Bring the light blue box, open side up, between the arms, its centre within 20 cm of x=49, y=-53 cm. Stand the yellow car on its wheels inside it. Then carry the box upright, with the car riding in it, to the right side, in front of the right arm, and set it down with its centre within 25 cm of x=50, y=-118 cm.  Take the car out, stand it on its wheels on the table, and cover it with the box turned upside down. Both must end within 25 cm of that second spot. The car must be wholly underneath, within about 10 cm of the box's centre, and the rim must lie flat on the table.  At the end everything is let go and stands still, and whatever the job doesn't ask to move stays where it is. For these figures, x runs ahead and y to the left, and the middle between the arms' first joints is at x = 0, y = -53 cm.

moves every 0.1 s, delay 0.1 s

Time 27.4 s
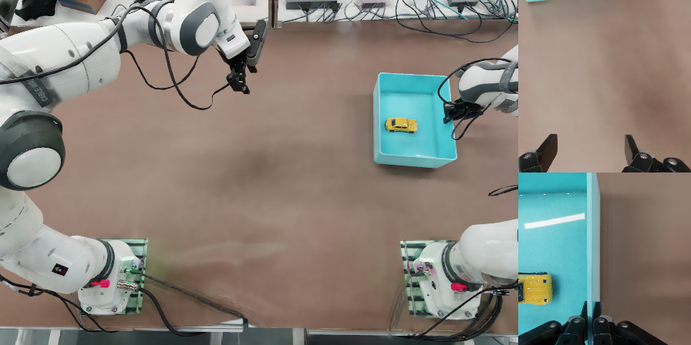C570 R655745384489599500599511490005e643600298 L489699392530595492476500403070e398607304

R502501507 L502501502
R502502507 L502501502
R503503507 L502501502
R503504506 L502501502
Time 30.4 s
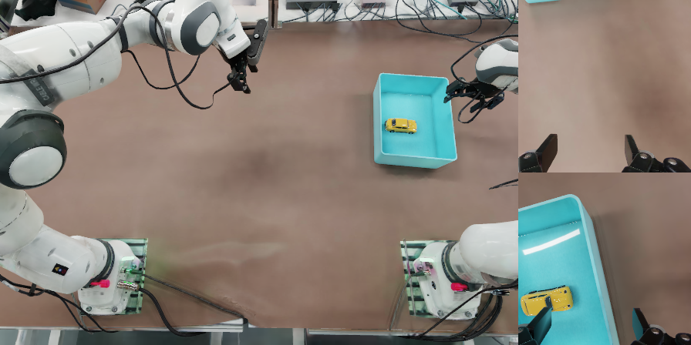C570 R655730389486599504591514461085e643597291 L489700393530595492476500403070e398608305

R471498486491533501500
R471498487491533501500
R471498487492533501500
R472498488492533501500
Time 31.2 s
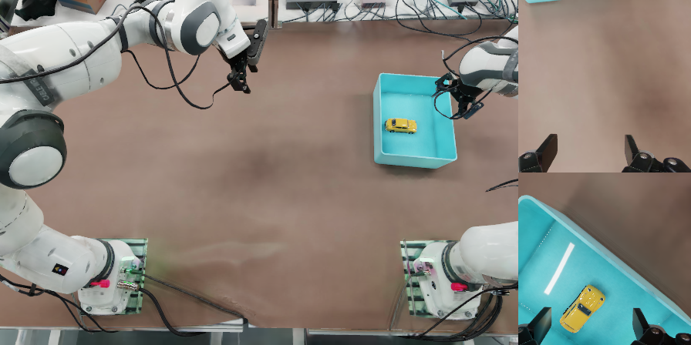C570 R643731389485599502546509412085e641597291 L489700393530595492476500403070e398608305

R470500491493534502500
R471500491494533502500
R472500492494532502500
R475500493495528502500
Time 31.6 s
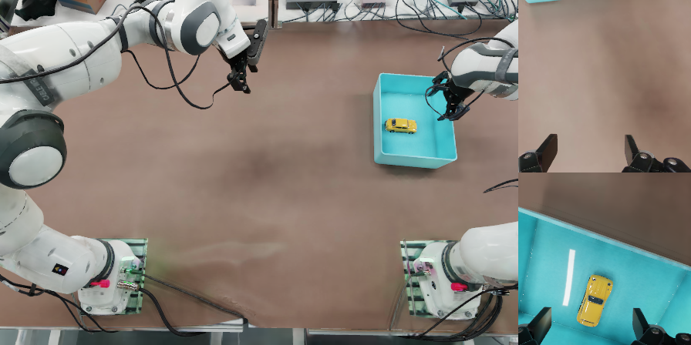C570 R636732388484599501515504401085e640597291 L489700393530595492476500403070e398608305

R478500493496524502500
R484500493497516501500
R488500492498510501500
R491499492498505500500
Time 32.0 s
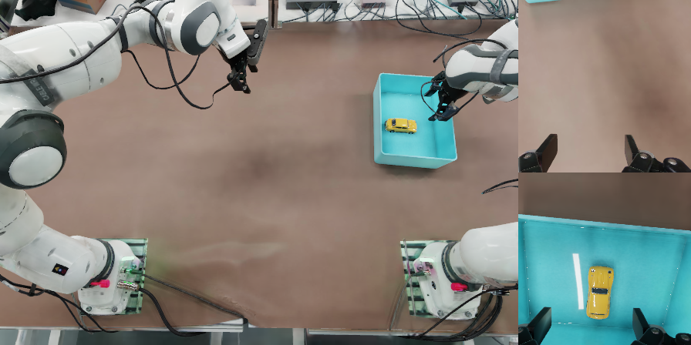C570 R633732388483599502497501400085e639597291 L489700393530595492476500403070e398608305

R491499492498503500500
R491499492498503500500
R491499492
R491499492
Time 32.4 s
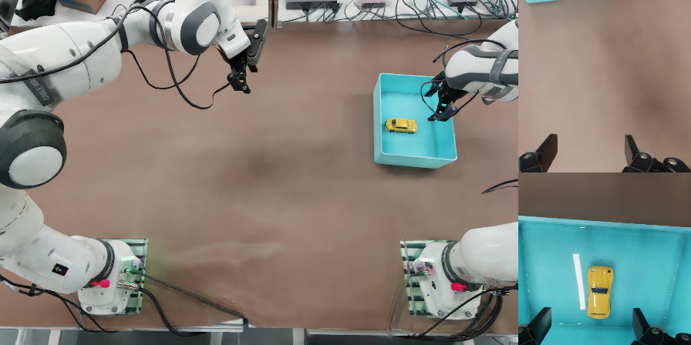C570 R633732388483598502496501400085e639597291 L489700393530595492476500403070e398608305

R491499492
R491499492
R492498493
R495498494
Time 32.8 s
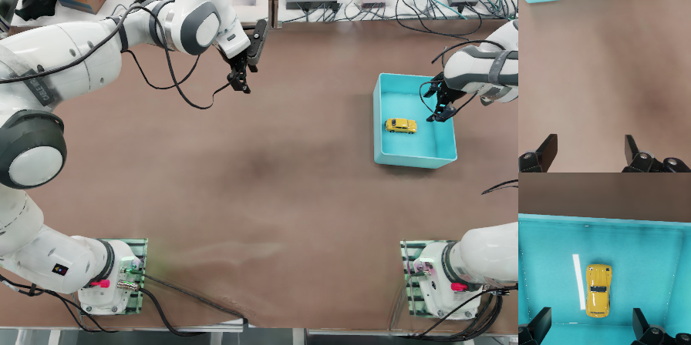C570 R631733387483598501494500400085e639597291 L489700393530595492476500403070e398608305

R499497496
R501496496
R501496497
R501496497
R501496497
R501496497
R501496497
R501496497
R501496497
R501496496
R501497496
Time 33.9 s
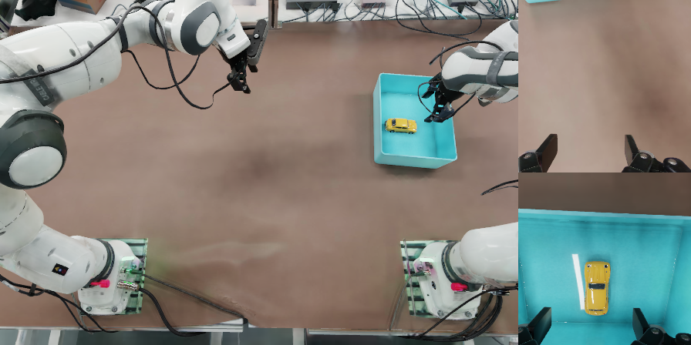C570 R630732387483598501493500400085e639597291 L489700393530595492476500403070e398608305

R501498497
R501499497
R501500498
R501500498
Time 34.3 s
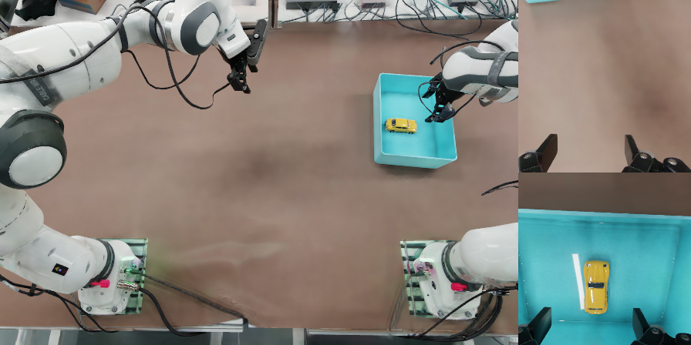C570 R630732387483598501493500400085e639597290 L489700393530595492476500403070e398608305

R501500498
R501500498
R501500498
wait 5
R499511501
R496521502
R491538504501501500500
R486552508501502500500
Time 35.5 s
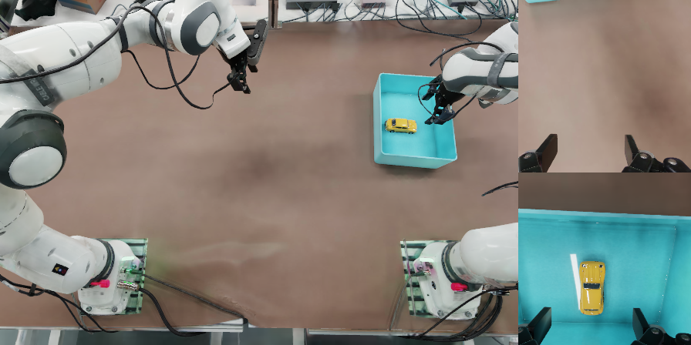C570 R630734385483599500493499400085e638598292 L489700393530595492476500403070e398608305

R481563511501503500500
R478569513501503501500
R480563514501503501500
R484556513
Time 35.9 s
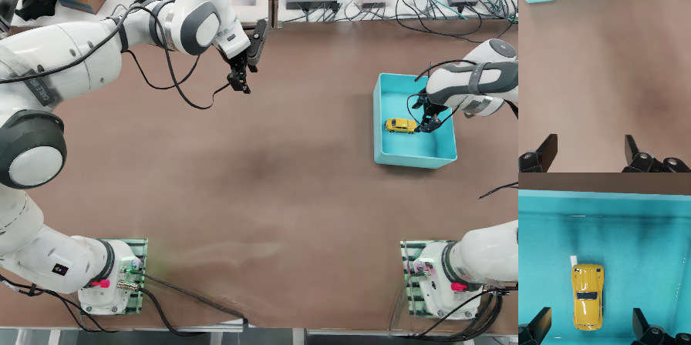C570 R626749385483599500491499400085e638601301 L489700393530595492476500403070e398608305

R488544514
R490535515
R492523515
R493516513
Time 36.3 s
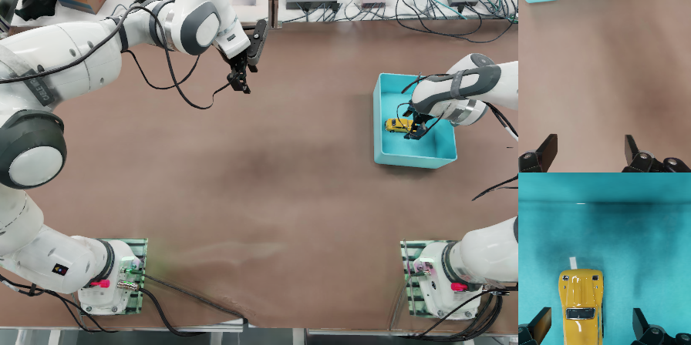C570 R624759385484599500490498401085e637606309 L489700393530595492476500403070e398608305

R494511512
R495509511
R495508511
R495509511
R495509511502500501460
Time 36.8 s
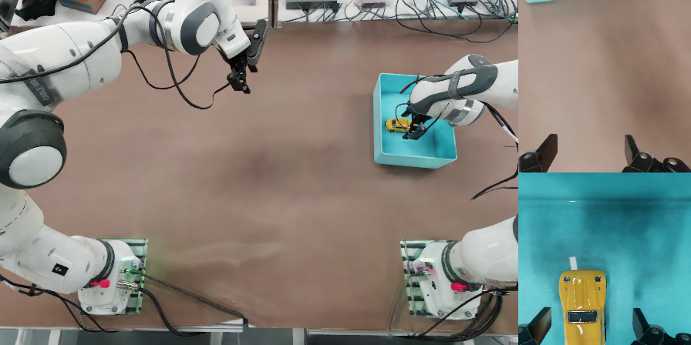C570 R624760386484599500490498401085e637606310 L489700393530595492476500403070e398608305

R495509510502500501460
R495509510502500501460
R495509510502500501460
R495510509502500501460
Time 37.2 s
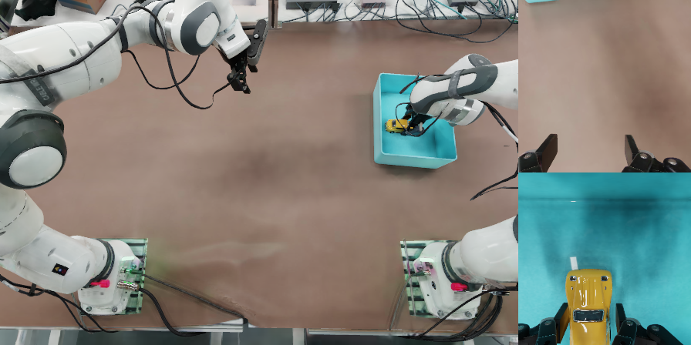C570 R624759386484599500490499401044e637606310 L489700393530595492476500403070e398608305

R495510508502500501460
R495510508502499501460
R496509507501499500460
R497509507501499500460
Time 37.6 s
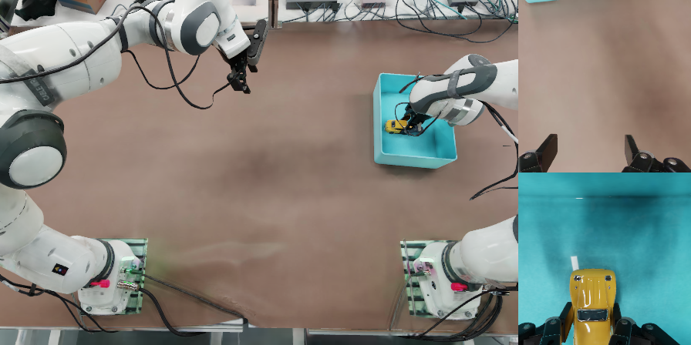C570 R623760386483599501489499401043e637607311 L489700393530595492476500403070e398608305

R497509507
R498509507
R498509507
R499509507
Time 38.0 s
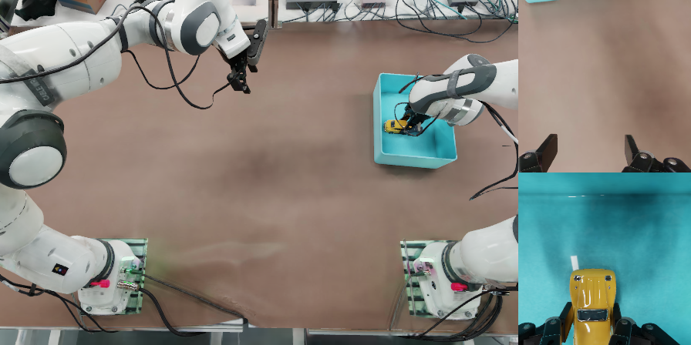C570 R623760386483599501489499401043e637607311 L489700393530595492476500403070e398608305

R499509507
R500509507
R501509506
R502509506
